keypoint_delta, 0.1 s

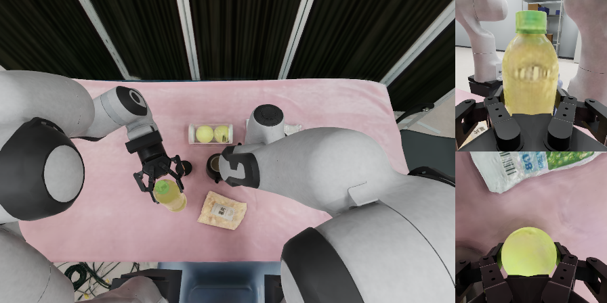R 95 827 295, 0 100 0, 92 0 -39, 62. L -163 685 152, 43 14 -89, -90 0 -43, 60. Camera 873, 0 93 38, 100 0 0

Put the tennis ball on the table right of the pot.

R494513508539499485465499515 L500500500535500517464500483
